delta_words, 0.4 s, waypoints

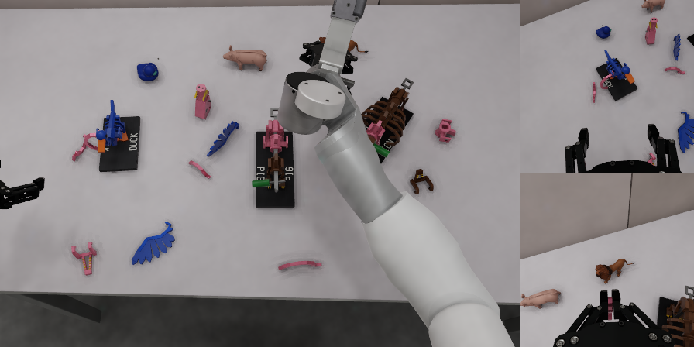R 115 642 526, 20 49 85, 96 6 -26, 5. L -372 639 285, 28 69 67, 92 0 -39, 72. Camera 848, -1 91 41, 100 1 0

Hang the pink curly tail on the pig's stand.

R left 40 up 22 near 18 tipnear 1 ccw 7 tipright 1 close 5 L right 0 tipaway 0
